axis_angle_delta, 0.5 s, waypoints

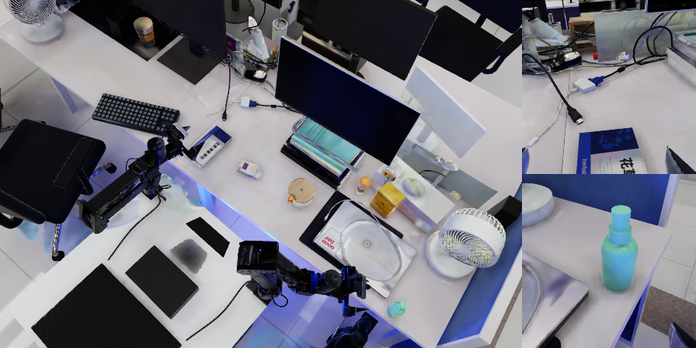R 196 -571 100, 54 -77 -33, -82 -57 -1, 88. L 245 287 144, 99 -9 -12, -10 -99 -4, 88. Camera -294 -482 1535, 37 29 -88, 66 -75 3

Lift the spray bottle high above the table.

right position: -0.2 -2.2 -0.3; rotation: -0.12 -0.03 -0.99 3.5
